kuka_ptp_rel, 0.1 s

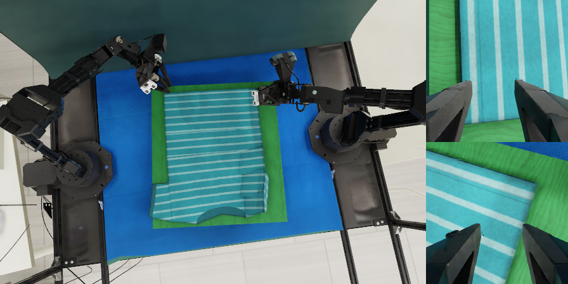R joints -21 -22 48 -23 33 75, 159 -183 149, 40 42 -82, 23 -91 -36, 28. L joints 54 11 15 -50 73 70, 220 118 156, -44 -58 -68, -88 10 47, 28. Camera -160 19 1050, 19 -3 -98, -13 -99 0

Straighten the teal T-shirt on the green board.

R: PTP_REL {A1 0.78, A2 0.40, A3 -1.73, A4 2.06, A5 3.22, A6 -0.43}
R: GRIP(28.4)
L: PTP_REL {A1 -1.79, A2 -1.00, A3 -0.07, A4 2.71, A5 0.19, A6 0.02}
L: GRIP(28.4)
